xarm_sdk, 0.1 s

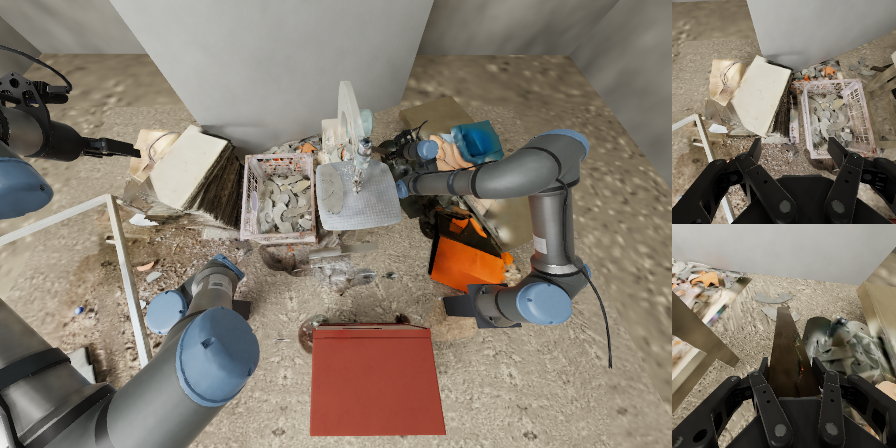R 774 -254 281, 62 21 -76, 44 -89 11, 61. L 374 614 733, 51 3 -86, 1 -100 -2, 87. Camera -4 80 1154, 39 -2 -92, -2 -100 1
right.set_servo_cartesian([773.5, -254.2, 280.9, 172.1, -40.2, 31.2])
right.set_gripper_position(596)
left.set_servo_cartesian([373.8, 614.3, 733.2, -178.4, -30.8, -0.1])
left.set_gripper_position(848)

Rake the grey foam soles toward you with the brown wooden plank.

right.set_servo_cartesian([803.8, -233.2, 262.3, 172.1, -40.3, 29.0])
right.set_gripper_position(207)
